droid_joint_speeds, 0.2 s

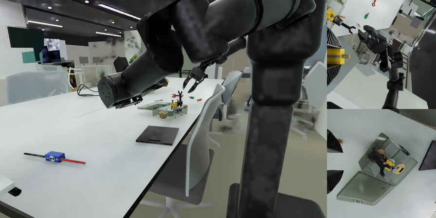R joints -80 -88 106 -126 -13 0 26, 376 -197 113, 35 64 -69, 84 11 52, 27. L joints -65 57 -88 -83 83 5 -80, 393 123 192, -28 -96 4, -82 26 51, 24. Camera 89 833 297, 38 -89 -28, -92 -39 -1

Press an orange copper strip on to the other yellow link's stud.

[-0.07, 0.13, -0.06, -0.18, -0.14, 0.62, 0.23, 0.71, 0.00, 0.01, 0.00, 0.02, 0.00, 0.00, -0.02, 0.87]
